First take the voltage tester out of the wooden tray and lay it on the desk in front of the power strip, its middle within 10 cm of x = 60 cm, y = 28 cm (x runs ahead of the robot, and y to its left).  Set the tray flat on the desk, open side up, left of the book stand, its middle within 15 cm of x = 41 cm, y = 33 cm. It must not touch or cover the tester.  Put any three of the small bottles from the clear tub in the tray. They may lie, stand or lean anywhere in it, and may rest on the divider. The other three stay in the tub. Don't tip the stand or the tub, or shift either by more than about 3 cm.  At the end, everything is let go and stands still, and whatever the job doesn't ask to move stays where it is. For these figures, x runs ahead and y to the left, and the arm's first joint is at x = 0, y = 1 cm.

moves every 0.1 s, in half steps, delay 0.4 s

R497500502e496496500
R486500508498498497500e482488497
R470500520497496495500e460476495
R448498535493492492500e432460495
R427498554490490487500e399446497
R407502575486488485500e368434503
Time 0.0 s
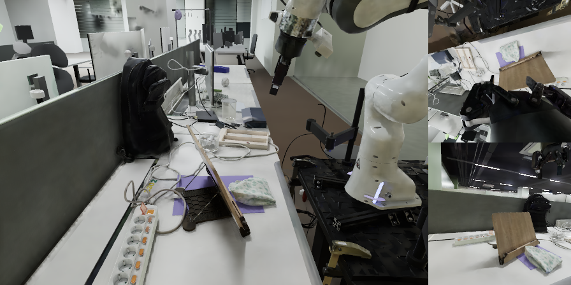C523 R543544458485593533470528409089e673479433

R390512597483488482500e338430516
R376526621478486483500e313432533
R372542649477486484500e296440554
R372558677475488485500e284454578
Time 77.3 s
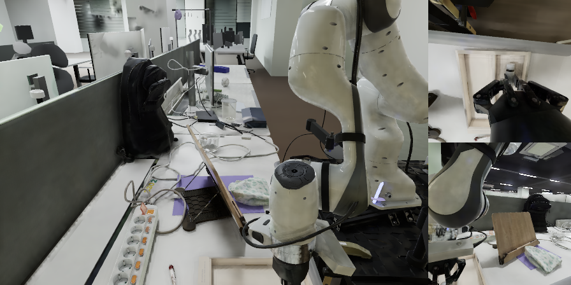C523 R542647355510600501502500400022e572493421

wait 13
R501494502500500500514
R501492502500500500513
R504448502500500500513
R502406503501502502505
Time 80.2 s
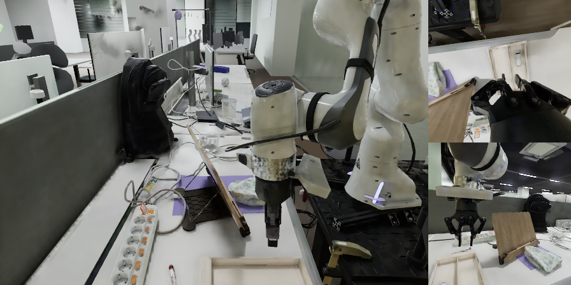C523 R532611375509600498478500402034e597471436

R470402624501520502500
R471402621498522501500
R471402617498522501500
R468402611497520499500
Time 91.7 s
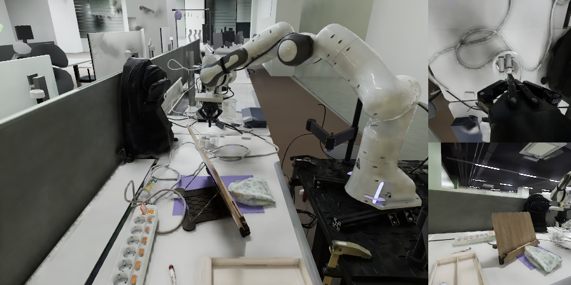C523 R491618581498600499401499515000e574517500

R494500510
R497494511
R500492507
R502494503
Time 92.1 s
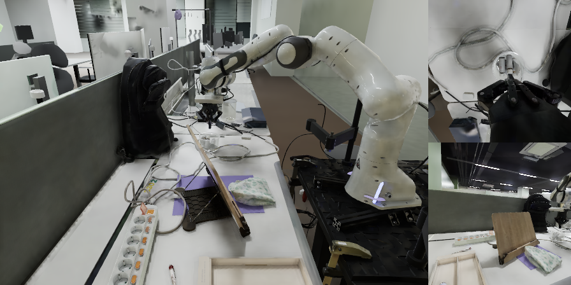C523 R491621581500600498401500513000e574520501

R503496501
R503500498
R502500496
R502500496
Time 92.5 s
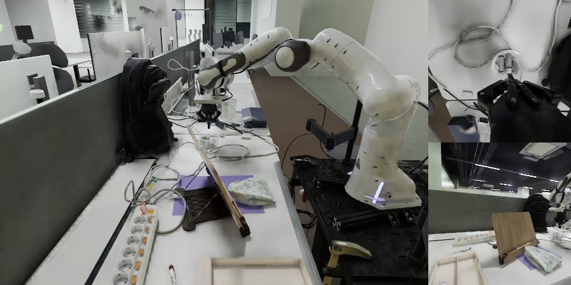C523 R490621582501600500401501511000e573522501

R502500496
R502500496
R502500496
R502500496
R502500496
R503500498
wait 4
R500508496507494508530
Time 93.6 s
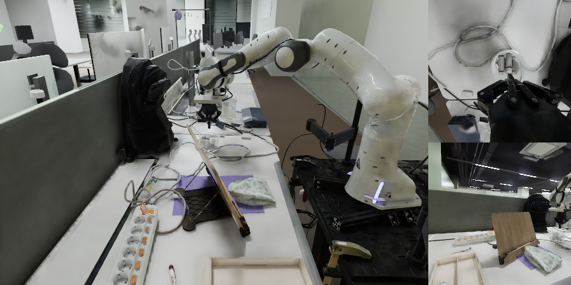C523 R490621582501600500401501511000e573522501

R497522495512488516530
R497534490518482522527
R502538483519478524518
R503540482513482518509
R504536484507488512500
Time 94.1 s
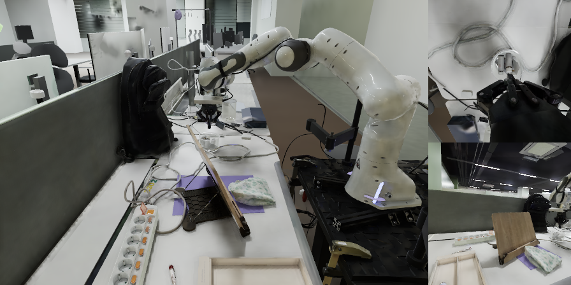C523 R490622582499600501401499510008e573521501

R501528490501494506500
R496522498
R492518502
R488520507
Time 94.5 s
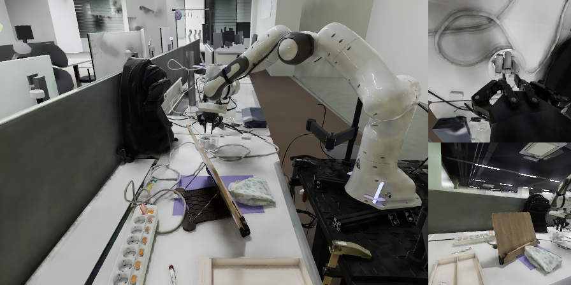C523 R489629582489599510401489501031e574516500

R486524508
R484528509501498506500
R484530512501498506500
R484524512
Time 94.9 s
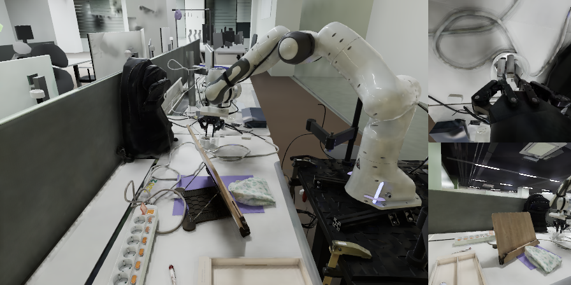C523 R490632580489599510401489500031e575515500

R484518512
R484512512
R484510512
R485508514
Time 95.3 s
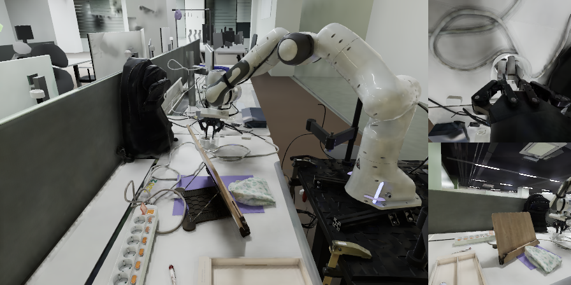C523 R490634580489599510401489500031e574516500

R488506512
R492504509
R495502503
hold
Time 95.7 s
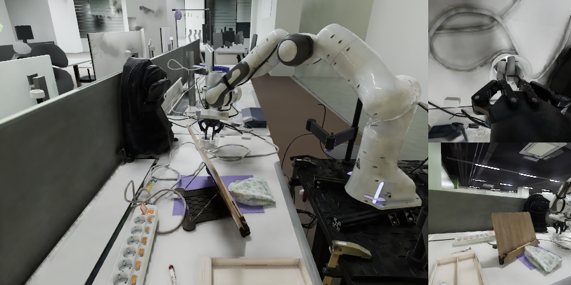C523 R489635580488599510401488500031e574518500

hold
hold
hold
R501500497500500500470
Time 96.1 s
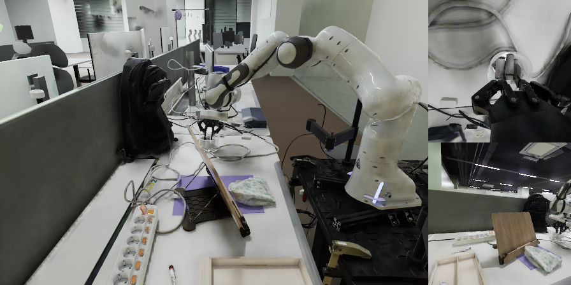C523 R488636582486599510401486499031e574519501

R501498497500500500470
R502498499500500500473
R502498499499500498479
R502498499499500498479
R502498499499500498479
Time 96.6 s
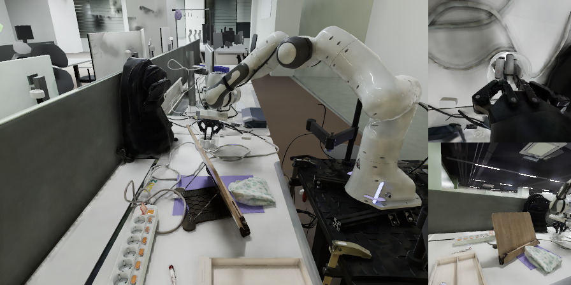C523 R488636582486599510401486499022e574520501

R505454501
R507410505
R509368504
R512338500
R516374495
R519422489
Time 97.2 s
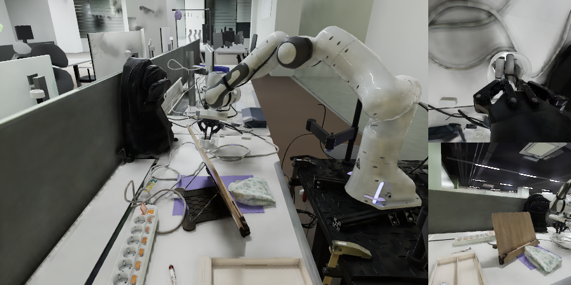C523 R488635582486598510401486499021e575518501

R520470486
R521500485
R520508486
R517504490
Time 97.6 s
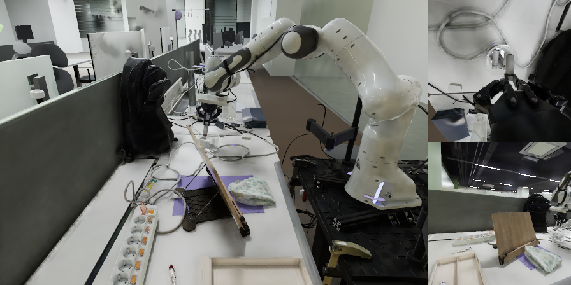C523 R486615584485598511401486499021e577511499

R514498492
R509492495
R506490494
R502490496
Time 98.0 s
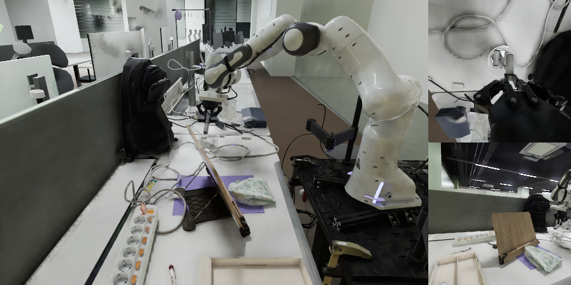C523 R488614583487599510401487499021e578509498

R501494495
hold
hold
R497504499
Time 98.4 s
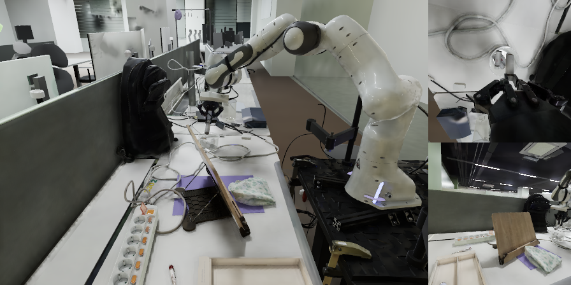C523 R489614583487599510401487499021e578508498

R497502502
R497502502
R497502502
R497502502
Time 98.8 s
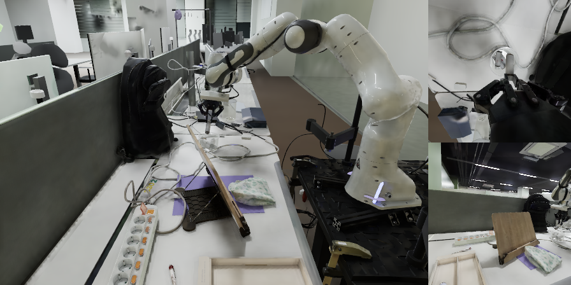C523 R489613582487599510401487499021e578507498

R497502502
R497502502
R497502502
R497502502
R497502502
R497502502
R497502502
R506474462498490497490
R514448420496482493490
R525420384494474490490
R538400359494470485490
R542418390497478488490
R552418386496476486490
R559424382498474485490
